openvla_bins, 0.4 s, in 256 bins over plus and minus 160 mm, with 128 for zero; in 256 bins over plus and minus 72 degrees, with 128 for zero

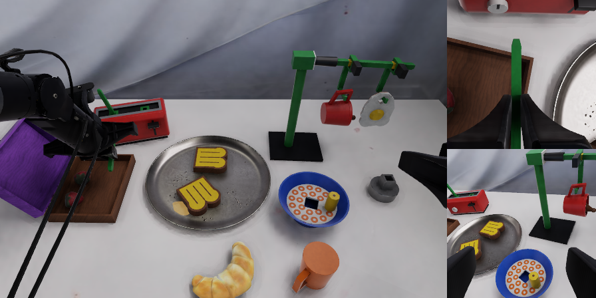R 249 10 356, -47 -31 82, 88 -12 46, 75. L -228 7 600, 10 35 93, 97 -25 -1, 7. Camera 497, -1 -73 -68

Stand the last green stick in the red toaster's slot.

128 128 128 128 128 128 195 166 75 140 141 131 69 0
